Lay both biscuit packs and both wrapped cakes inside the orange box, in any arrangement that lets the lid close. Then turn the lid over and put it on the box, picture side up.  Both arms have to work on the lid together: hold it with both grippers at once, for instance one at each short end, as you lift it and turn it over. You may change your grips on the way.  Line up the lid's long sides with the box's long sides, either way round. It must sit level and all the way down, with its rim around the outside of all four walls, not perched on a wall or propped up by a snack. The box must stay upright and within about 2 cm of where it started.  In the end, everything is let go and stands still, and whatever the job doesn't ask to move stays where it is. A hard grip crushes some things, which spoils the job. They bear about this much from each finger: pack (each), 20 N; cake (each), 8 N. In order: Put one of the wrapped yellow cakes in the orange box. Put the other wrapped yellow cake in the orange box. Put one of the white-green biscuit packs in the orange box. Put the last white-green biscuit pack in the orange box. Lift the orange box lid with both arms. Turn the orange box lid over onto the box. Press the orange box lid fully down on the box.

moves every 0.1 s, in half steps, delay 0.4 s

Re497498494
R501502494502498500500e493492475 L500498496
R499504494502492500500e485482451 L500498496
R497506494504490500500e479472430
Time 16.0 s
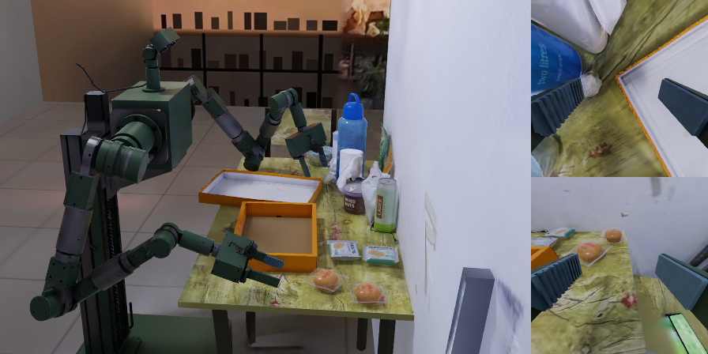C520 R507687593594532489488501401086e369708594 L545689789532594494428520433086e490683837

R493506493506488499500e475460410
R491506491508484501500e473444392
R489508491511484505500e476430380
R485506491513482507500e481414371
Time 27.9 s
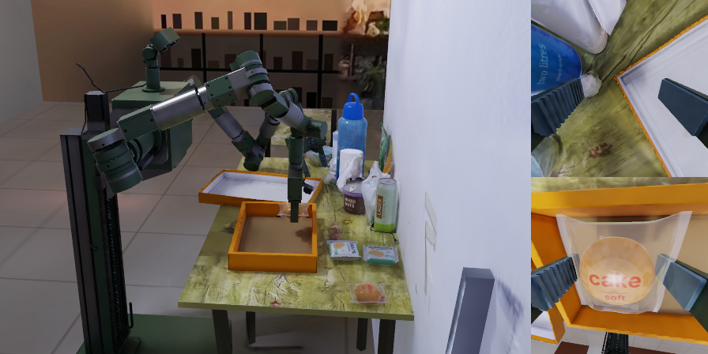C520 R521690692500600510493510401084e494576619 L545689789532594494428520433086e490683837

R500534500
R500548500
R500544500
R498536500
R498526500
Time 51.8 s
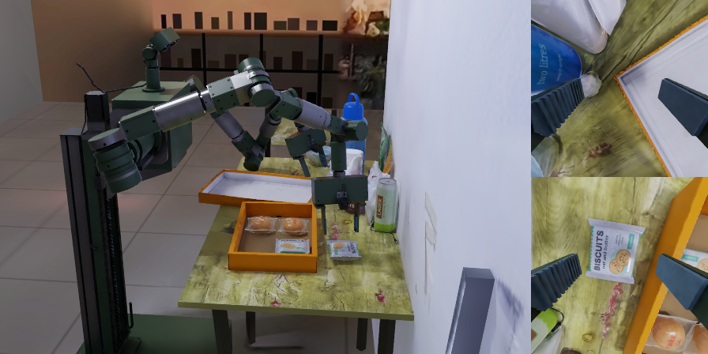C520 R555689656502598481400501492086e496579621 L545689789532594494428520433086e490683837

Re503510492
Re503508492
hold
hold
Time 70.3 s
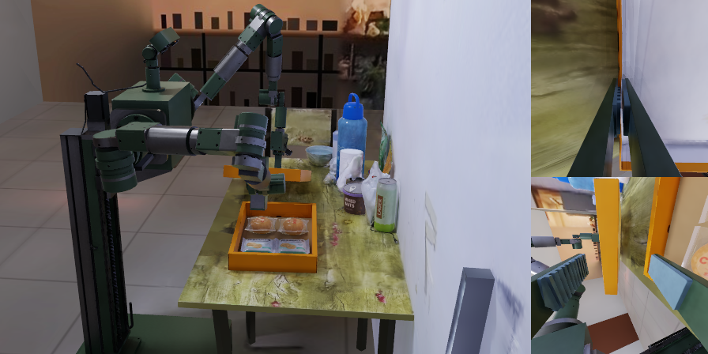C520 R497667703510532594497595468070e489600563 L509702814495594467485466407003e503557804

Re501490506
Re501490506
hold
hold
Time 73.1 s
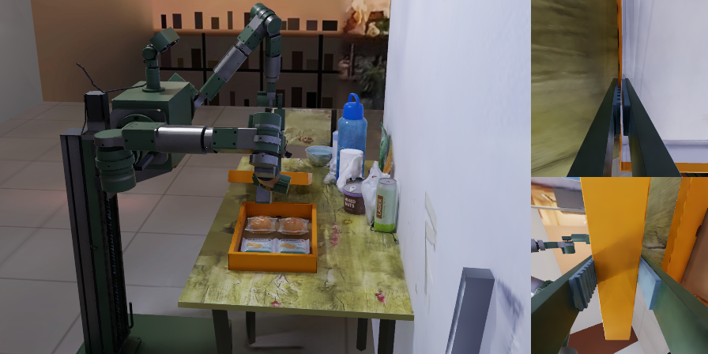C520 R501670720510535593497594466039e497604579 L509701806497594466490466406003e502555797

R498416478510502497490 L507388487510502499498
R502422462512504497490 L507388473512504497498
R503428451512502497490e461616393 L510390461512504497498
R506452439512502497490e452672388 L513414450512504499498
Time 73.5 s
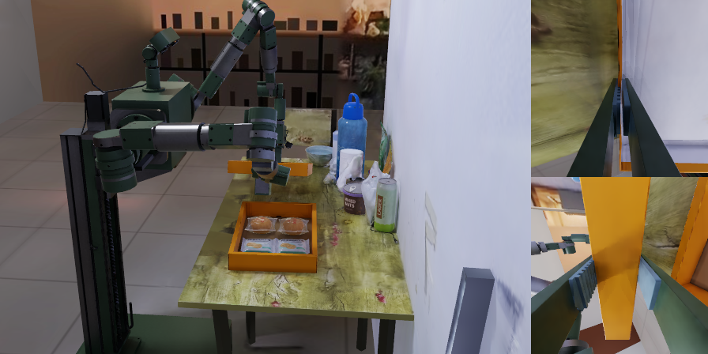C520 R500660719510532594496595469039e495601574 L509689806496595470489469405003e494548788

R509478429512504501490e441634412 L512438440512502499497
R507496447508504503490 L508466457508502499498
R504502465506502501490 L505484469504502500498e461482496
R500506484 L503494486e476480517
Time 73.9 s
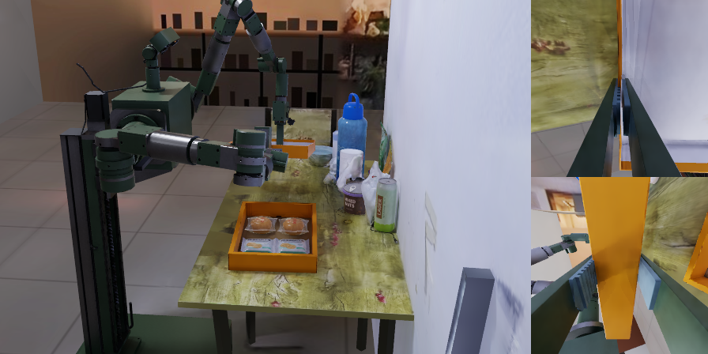C520 R500644710512524596498597476039e488611559 L511665799497597478487478403003e477539767

R502502496 L502496496
hold
hold
L500500500500500500526
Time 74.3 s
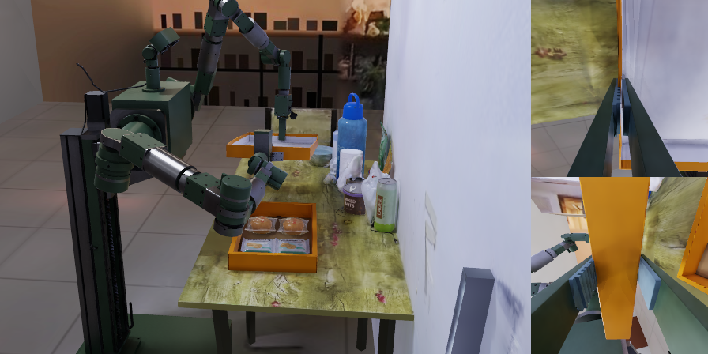C520 R500642701513518597498598482039e480630548 L513659791497599483486483403003e467538756

L500500500500500500526
L500500500500500500514
hold
hold
hold
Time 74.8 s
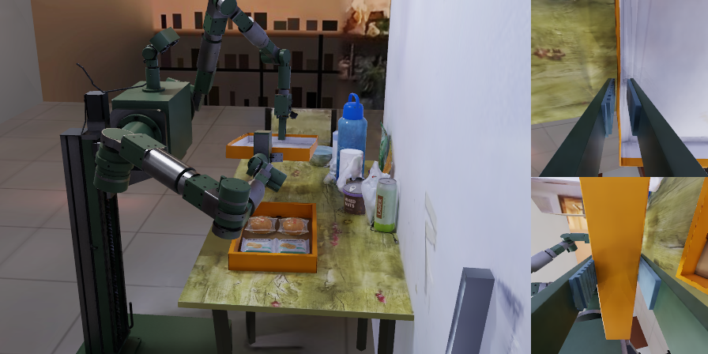C520 R500643701513519597498598481039e479631547 L513659790497598483485482403021e466537757

L500500498494500501522
L500500498488500501522
L500500498472500503525e526476600
L500500496458500506518e541478641
L501500492445498508505
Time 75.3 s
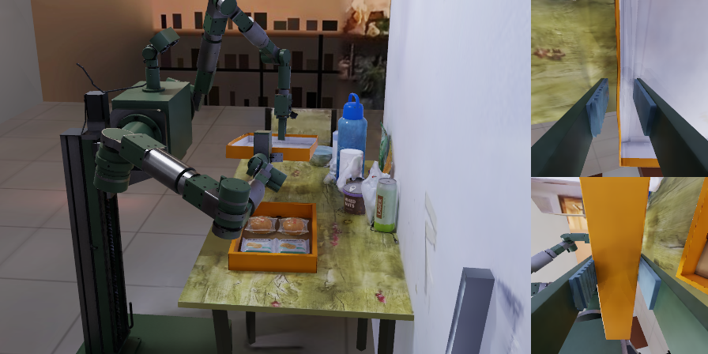C520 R500643701513519597498598482039e479631547 L513659790497598481485481403042e467536762

L501500492437498509500
L499500492435500511500
L499498494433500511500
L499498494431498511500
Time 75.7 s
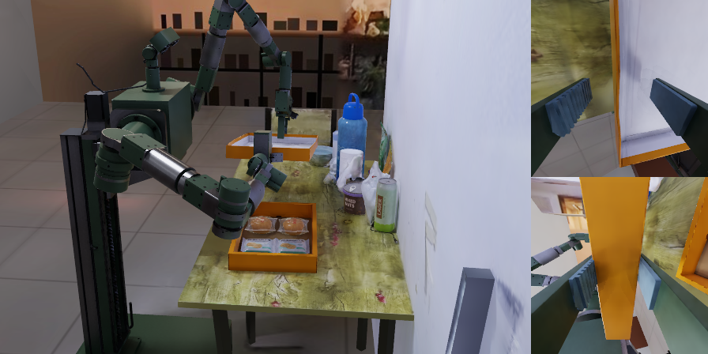C520 R500643701513519597498598482039e479631547 L513658789493588453486453413067e475535786

L500500496433498511500
L502500496435500509500
L502500496437500509500
L500500498443500510500
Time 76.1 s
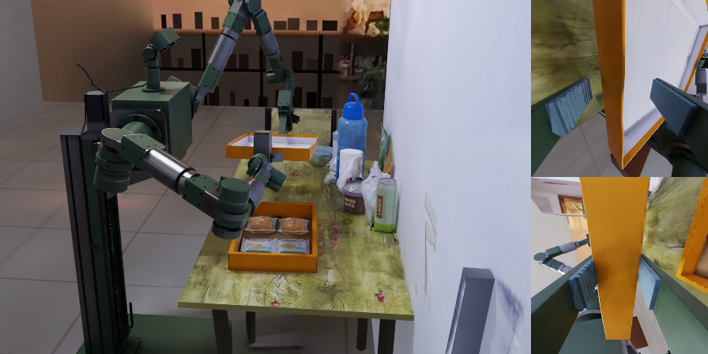C520 R500643701513519597498598482039e479631547 L513658788488560420491420441067e486544819

L500500500451498509500
L500500500468498505500
L498502500480500504500e513546513
L500502500490500501460e510522501
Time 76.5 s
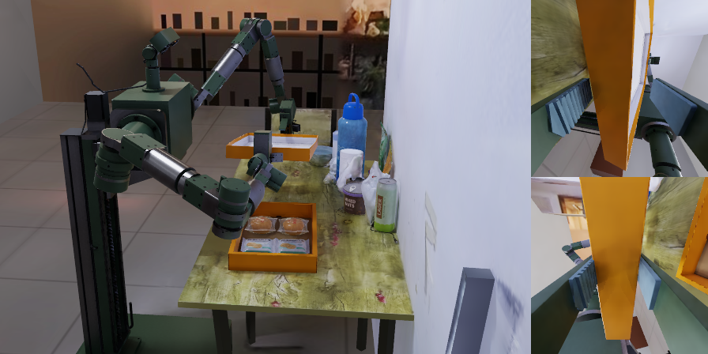C520 R500643701513519597498598482039e479631547 L513657786485515402497401486067e494568846

L500502500498500500460
L500500500500500500460
L500500500500500500461
L500500500500500500461
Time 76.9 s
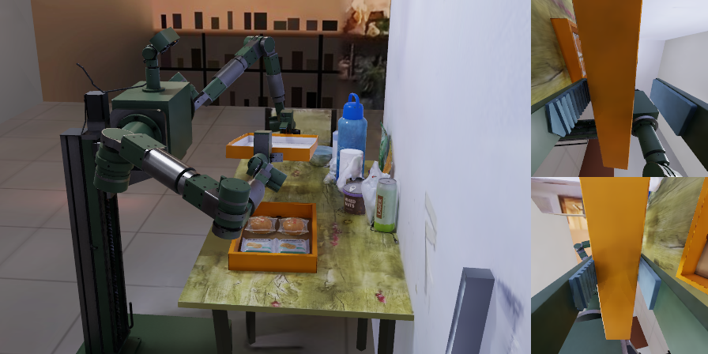C520 R500643701513519597498598482039e479631547 L513656786486492401500400508060e497583855

L500500500500500500461
hold
hold
hold
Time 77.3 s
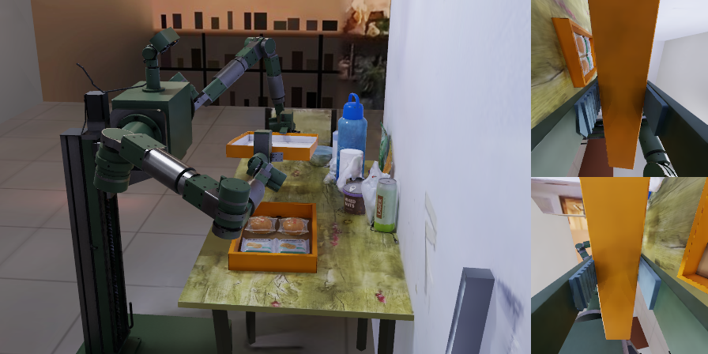C520 R500642701513518597498598482039e479632547 L513657786486492401501400508040e497584855

hold
R499502494499498492490 L499498494499498492490
R499502488498498484490 L499498488498498484490
R502504476497494468490 L498496476497494466490
R502504466495490452490 L499496468497490452490
R503506455496490444490 L498494460496490444490
R503506451496490438490 L499494456493490436490
R503508451496490438490 L499494454493488436490
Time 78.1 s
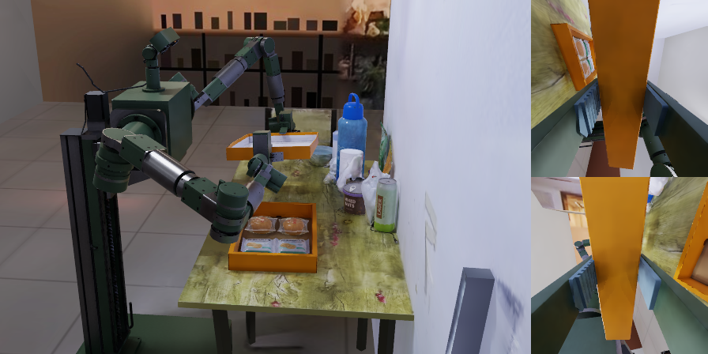C520 R501642698513518598514597481039e475637545 L513657784488493401485402509040e496584857

R503510451496490438490 L497494456495488436490
R503510449496490438490 L497494456495490436490
R503506449495490436490 L497492454495490436490
R501508452496492438490 L497494454495490436490e486524522
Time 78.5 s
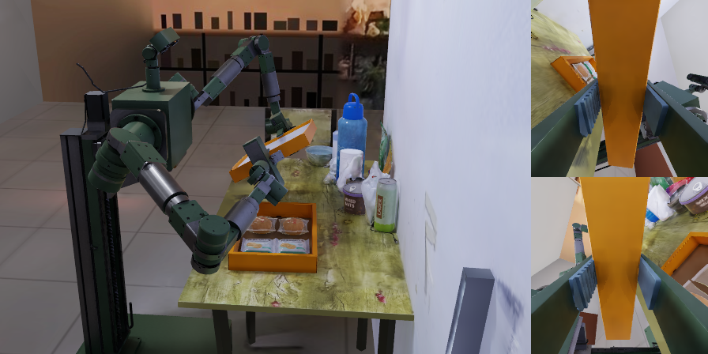C520 R501644688512516598558579480039e465651540 L513656774492494400441420509039e490584863

R501510452498492438490 L499494454495492434490e492528517
R501508452497492436490 L497496454497492436490
R503506451498492438490e456520486 L495496454497492436490
R503508451497492436490e459516488 L497494454495492434490
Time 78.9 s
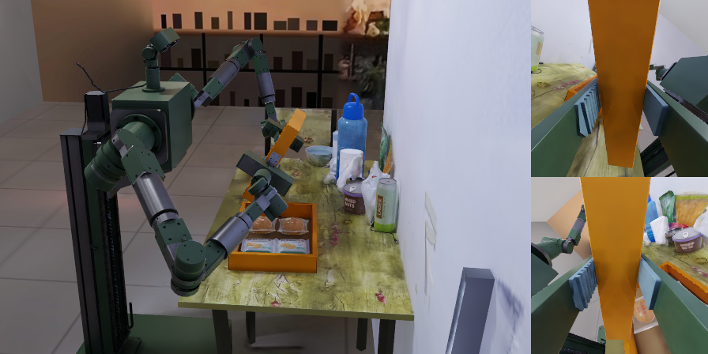C520 R502645678512513598591539484039e454661537 L512654764497493400409460505039e485589870

R503510449497492436490 L497496452495494434490
R501518450498494438490 L495506452497494436490
R501526452498494438490 L495514454497494436490
R503532451497494436490 L495524454497494436490
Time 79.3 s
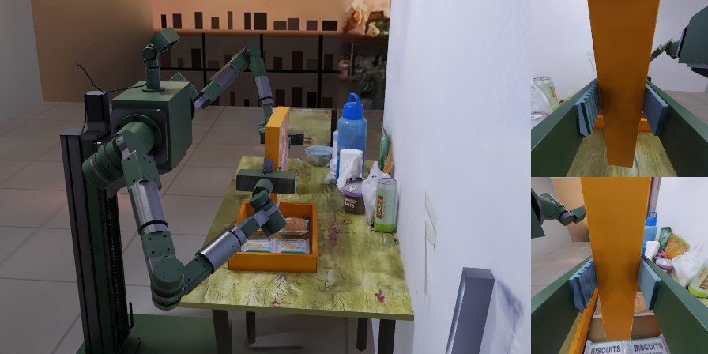C520 R503646667511509599599489490039e444668535 L512653754499492400401510500039e483596873

R503538451497496436490 L495530452497496436490
R501544454500496438490 L495532452497496436490
R501546454499496436490 L495534452497496436490
R503542451499496436490e465528514 L495532454499496436490e535532468
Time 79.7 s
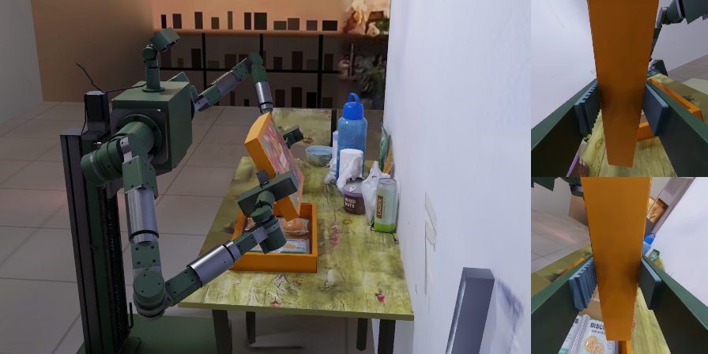C520 R503651657509506599581441496039e435675536 L512655744499490400419558495039e487605872

R501540452499496436490e472530517 L495530452499496436490
R502530458498498444490 L495522456500498444490
R502522464499498450490 L496512462501500450490
R501512474500498464490e494544543 L497506474500500464490
